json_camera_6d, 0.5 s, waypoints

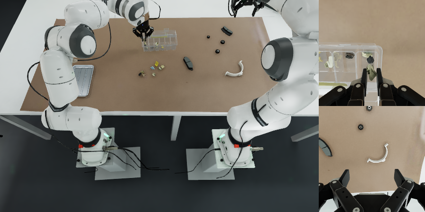R 430 -459 934, 8 49 87, 100 0 -9, 87. L -102 -448 1220, 0 43 90, -100 7 -4, 18. Camera 987, -2 -43 -90
{"right": {"position": [0.430, -0.459, 0.934], "rotation": [0.045, -0.872, 0.488, 0.996, 0.002, -0.088], "gripper": 0.087}, "left": {"position": [-0.102, -0.448, 1.220], "rotation": [0.082, 0.899, -0.430, -0.997, 0.072, -0.040], "gripper": 0.018}}

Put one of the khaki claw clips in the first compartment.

{"right": {"position": [0.430, -0.459, 0.934], "rotation": [0.045, -0.872, 0.488, 0.996, 0.002, -0.088], "gripper": 0.088}, "left": {"position": [-0.096, -0.456, 1.231], "rotation": [0.067, 0.898, -0.435, -0.998, 0.065, -0.019], "gripper": 0.000}}
